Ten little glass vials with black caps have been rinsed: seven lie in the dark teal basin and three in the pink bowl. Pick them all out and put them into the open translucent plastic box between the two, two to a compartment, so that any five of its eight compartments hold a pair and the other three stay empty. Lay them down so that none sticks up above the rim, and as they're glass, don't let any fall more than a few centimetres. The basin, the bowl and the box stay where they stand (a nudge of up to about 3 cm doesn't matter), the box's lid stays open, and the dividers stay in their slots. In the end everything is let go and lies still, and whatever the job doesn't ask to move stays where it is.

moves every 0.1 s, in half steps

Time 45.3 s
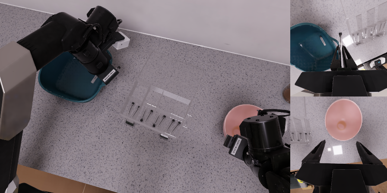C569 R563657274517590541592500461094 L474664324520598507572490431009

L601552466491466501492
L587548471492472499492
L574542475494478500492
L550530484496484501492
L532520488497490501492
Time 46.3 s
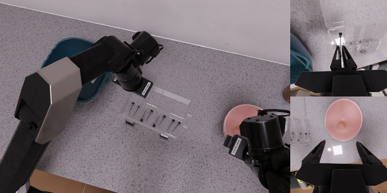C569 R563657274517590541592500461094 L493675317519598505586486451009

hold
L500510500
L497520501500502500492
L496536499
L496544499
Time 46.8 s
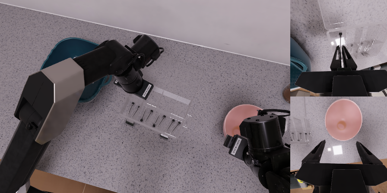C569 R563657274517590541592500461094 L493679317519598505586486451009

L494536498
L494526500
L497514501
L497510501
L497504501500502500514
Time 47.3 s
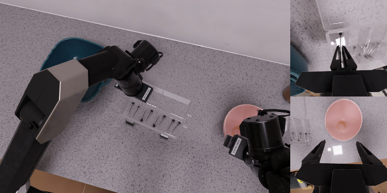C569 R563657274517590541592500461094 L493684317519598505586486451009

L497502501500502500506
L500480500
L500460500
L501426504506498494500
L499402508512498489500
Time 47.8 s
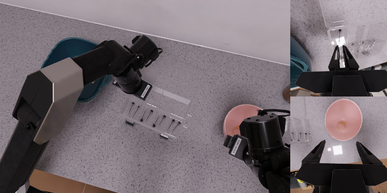C569 R563657274517590541592500461094 L492676317519598506586486450015

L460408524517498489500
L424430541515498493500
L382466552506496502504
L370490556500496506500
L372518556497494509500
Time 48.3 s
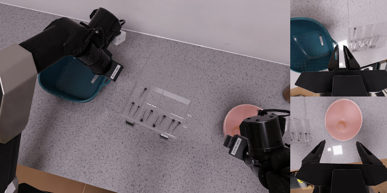C569 R563657274517590541592500461094 L470664328521597514585489449018

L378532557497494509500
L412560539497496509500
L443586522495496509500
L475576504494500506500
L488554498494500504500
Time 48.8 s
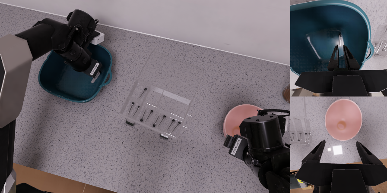C569 R563657274517590541592500461094 L455679335514598511587493451018

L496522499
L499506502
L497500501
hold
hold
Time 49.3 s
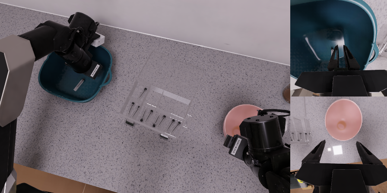C569 R563657274517590541592500461094 L455680335514599510587493451018

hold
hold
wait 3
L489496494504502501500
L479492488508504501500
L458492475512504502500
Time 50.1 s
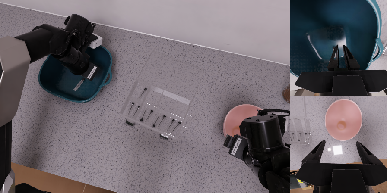C569 R563657274517590541592500461094 L453680334513598513586495449018

L442496465514506503500
L450500467508504503500
L466502477506500502500
L486502491
L494502492
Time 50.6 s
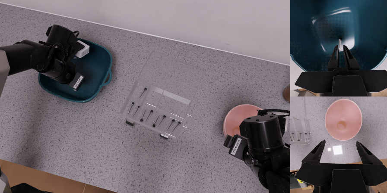C569 R563657274517590541592500461094 L443680329512597520585501447018

hold
hold
hold
L501512503498504499500
L501528504498508499500
L502538505
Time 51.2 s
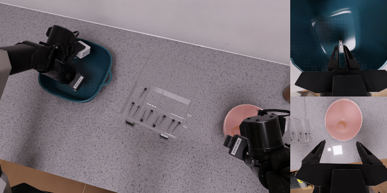C569 R563657274517590541592500461094 L443682330513597521583501444018

L502544501
L504532501
L504522499
L504512499
L503508499
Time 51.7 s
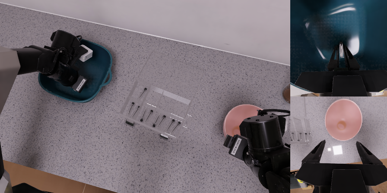C569 R563657274517590541592500461094 L443688331513597520583501444018

L503504499498502499482
L503504497498502499482
L503502497498500499492
L501502496498500499492
L501484496500500500492
L502464494
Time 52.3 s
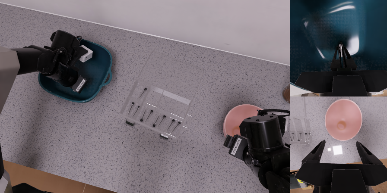C569 R563657274517590541592500461094 L443687329513597519582500443008

L531436492502496501492
L563416495506492500492
L596408492506496500492
L607406491504494501492
L616420490506494500492
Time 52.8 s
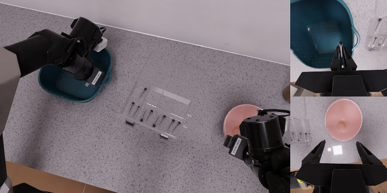C569 R563657274517590541592500461094 L460667327509597522587503451008

L620438490506496500492
L620490485504496501492
L621534488504494501492
L603564484501494504492
L592570486501496504492
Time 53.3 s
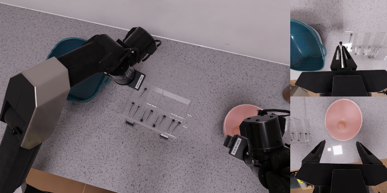C569 R563657274517590541592500461094 L487670324505596526590507458008

L563548490
L541530493502500501492
L518510498
L506500500
hold
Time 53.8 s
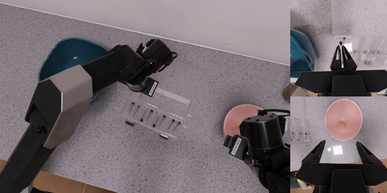C569 R563657274517590541592500461094 L493676323504596526590508458008

hold
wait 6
L502512501
L502522501
L498536499
L496544499
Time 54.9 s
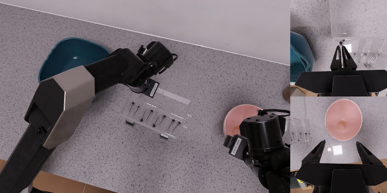C569 R563657274517590541592500461094 L494679323505596527591507459008

L494538498
L494528498
L494518500
L496512501
L496508501497500501514
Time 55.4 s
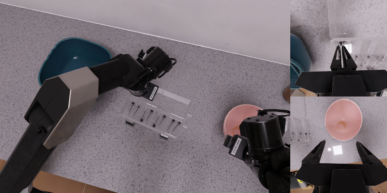C569 R563657274517590541592500461094 L494684323505596527591507459009

L497504501497500501506
L497488501
L502470501501500498500
L502444501504500495500
L502422501506500494500
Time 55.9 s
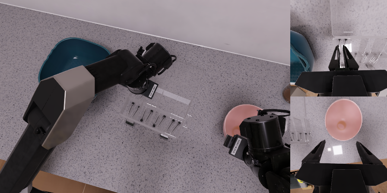C569 R563657274517590541592500461094 L493677323505596527591507459014

L506410472515500486500
L507410445521502482500
L504422406518504485540
L503434395515502486540
L503450401512504491540
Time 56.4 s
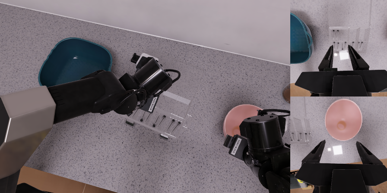C569 R563657274517590541592500461094 L495657307517589543592501460053

L502460416508504494540
L503474444506504496535
L503484463503504497519
L499494485501500498506
L498500495
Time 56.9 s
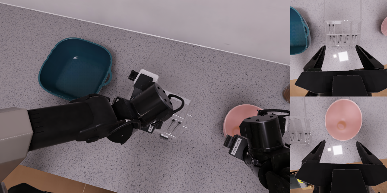C569 R563657274517590541592500461094 L496652296521587546591500459094

hold
hold
hold
hold
hold
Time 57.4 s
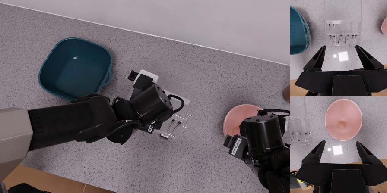C569 R563657274517590541592500461094 L496652296521587546591500459094

hold
hold
hold
hold
hold
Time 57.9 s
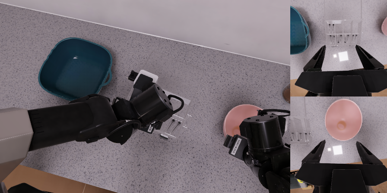C569 R563657274517590541592500461094 L496652296521587545591500459094

hold
hold
hold
hold
hold
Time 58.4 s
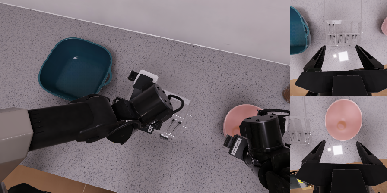C569 R563657274517590541592500461094 L496652296521587545591500459094

done
